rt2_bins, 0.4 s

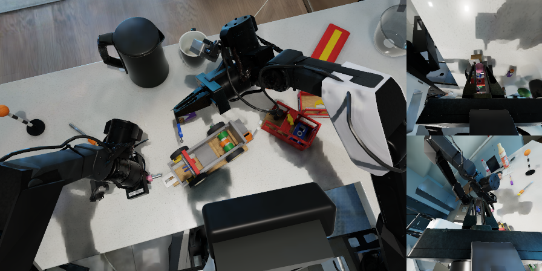R 362 61 316, -34 94 -6, 70 21 -68, 9. L 274 182 103, -5 -22 -97, 99 12 -8, 15. Camera 169 52 816, 26 -5 -96, -18 -98 0

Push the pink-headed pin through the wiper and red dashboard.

0 121 133 91 128 100 134 255 121 105 134 124 130 157 255
